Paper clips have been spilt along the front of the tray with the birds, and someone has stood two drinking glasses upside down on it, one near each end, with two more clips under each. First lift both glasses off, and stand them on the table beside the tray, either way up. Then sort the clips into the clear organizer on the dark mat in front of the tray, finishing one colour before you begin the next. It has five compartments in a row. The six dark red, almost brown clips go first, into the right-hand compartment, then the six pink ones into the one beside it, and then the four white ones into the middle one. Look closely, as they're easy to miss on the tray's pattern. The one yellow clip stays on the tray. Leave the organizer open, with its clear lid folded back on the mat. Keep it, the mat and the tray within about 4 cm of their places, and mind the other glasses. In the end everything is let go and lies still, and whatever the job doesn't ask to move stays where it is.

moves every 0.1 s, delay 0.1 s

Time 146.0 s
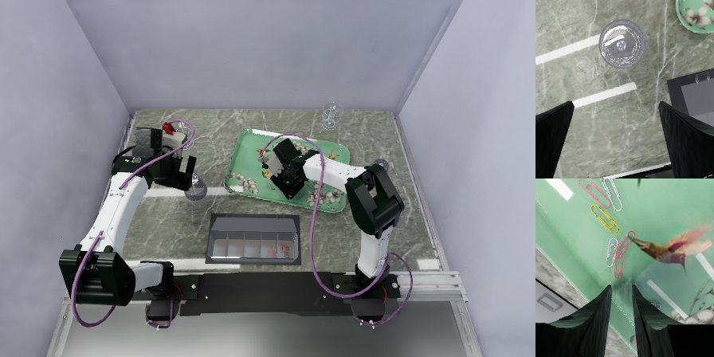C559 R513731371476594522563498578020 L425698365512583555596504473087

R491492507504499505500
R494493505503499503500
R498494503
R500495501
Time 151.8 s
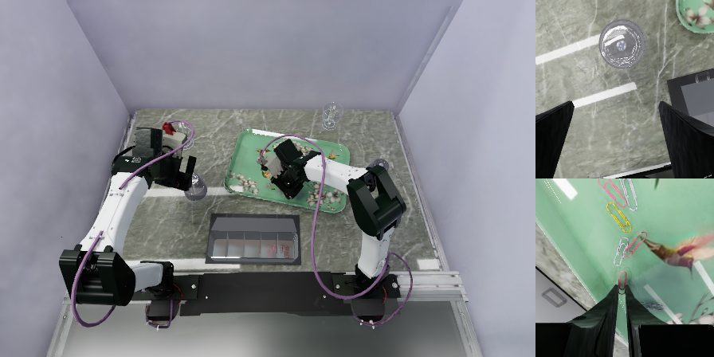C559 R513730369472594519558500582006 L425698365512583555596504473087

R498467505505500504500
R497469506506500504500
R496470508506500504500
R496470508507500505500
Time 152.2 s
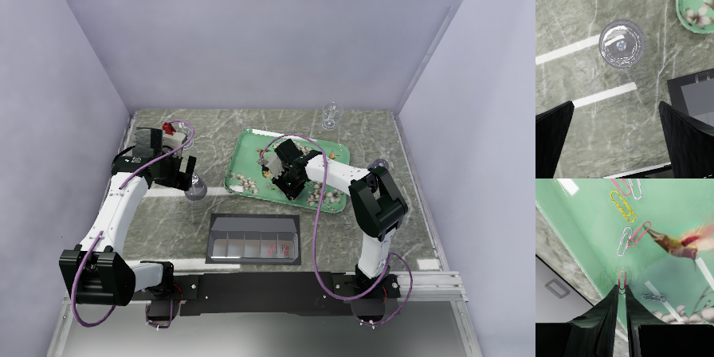C559 R514729368473595518558501582006 L425698365512583555596504473087

R496470509507500505500
R495470509507500505500
R496473508506500504500
R497481507504500503500
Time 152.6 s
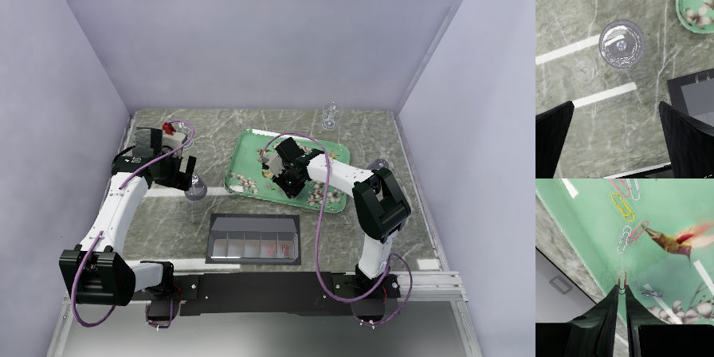C559 R513725369471593521558500582006 L425698365512583555596504473087

R499493503
R502503499
R502505497
R501505498
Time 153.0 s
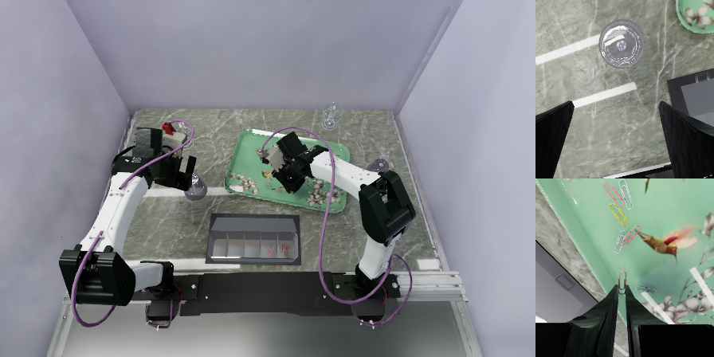C559 R512720370469592524558498582006 L425698365512583555596504473087

R500505499
R500504499
R500504499
R500504499
R500504499
R500504499
R500504499
R500504499
R500503499
hold
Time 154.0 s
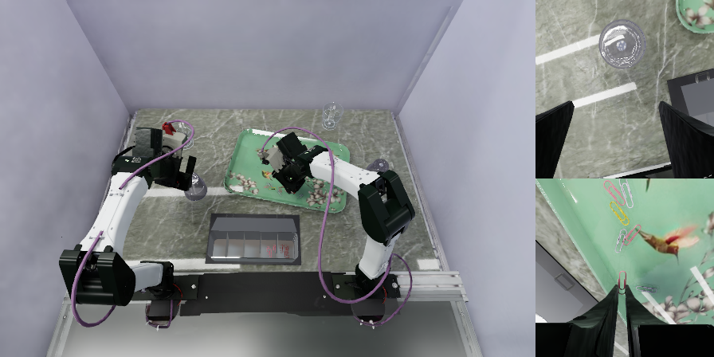C559 R512721370469592523558499582006 L425698365512583555596504473087

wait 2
R498499494
R496497489
R492492475500507500500
R486486462501514500500
R482477451502529500500
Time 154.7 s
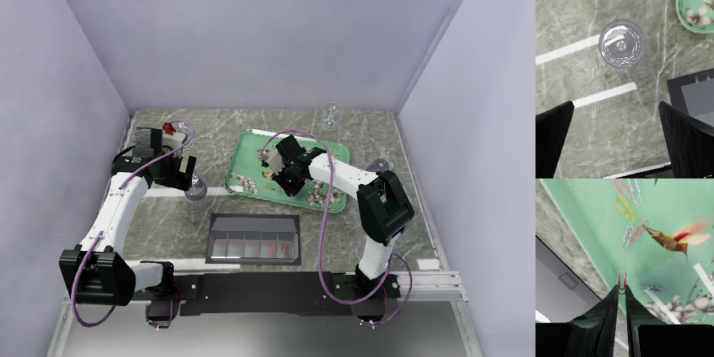C559 R512723366470593521559500581006 L425698365512583555596504473087

R481469449504542501500
R486468451504554501500
R492473452503561500500
R497478454503561498500
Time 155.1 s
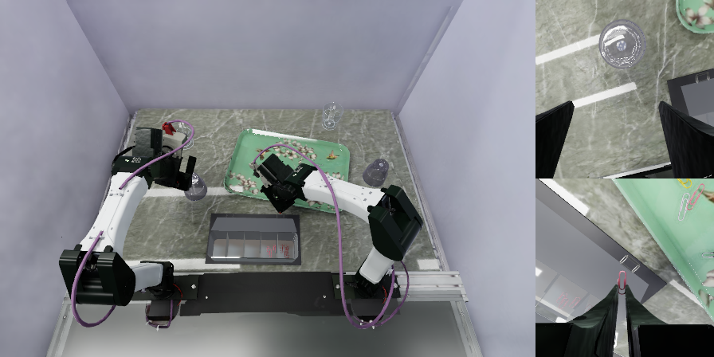C559 R503716350477593529580501561006 L425698365512583555596504473087

R498477458504558498500
R496473464506549499500
R497476468506541499500
R499486471505530497500
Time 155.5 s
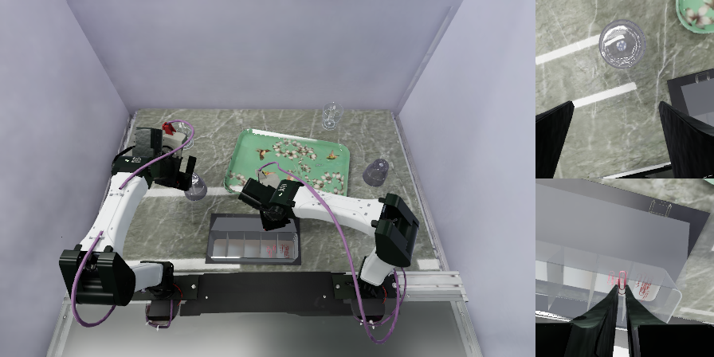C559 R499711335493594535598500520006 L425698365512583555596504473087

R501494473505520496500
R502504480505513496500
R502510487505509497500
R503521497506507498500
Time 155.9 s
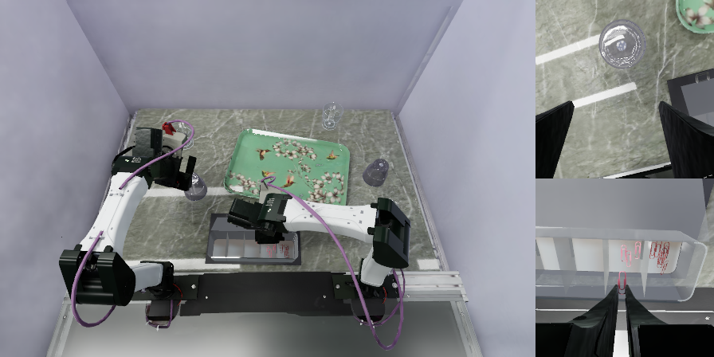C559 R497710325500594534600499503006 L425698365512583555596504473087

R506532502506505497500
R506535505506503498500
R501530507506502499500
R497519508507501501500
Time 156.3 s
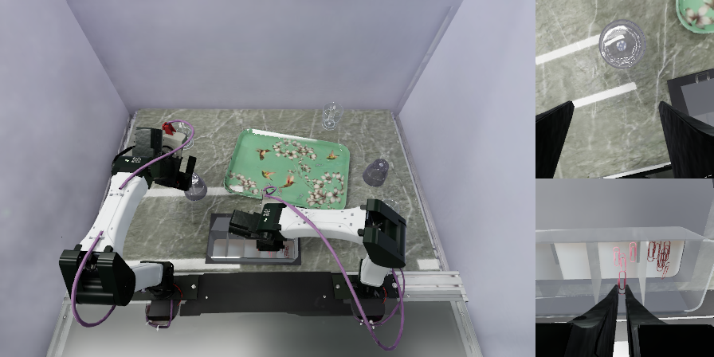C559 R499720323504594534600496499006 L425698365512583555596504473087

R496512508507501502500
R498506508506501501500
R500502507506501500500
R501500507506501499500
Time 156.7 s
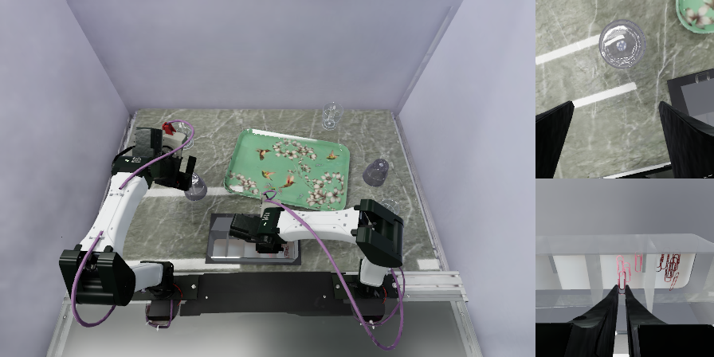C559 R497724323502594534600498499006 L425698365512583555596504473087

R503500506506501498500
R504500506506501498500
R504499506505501498500
R504499505505501498500
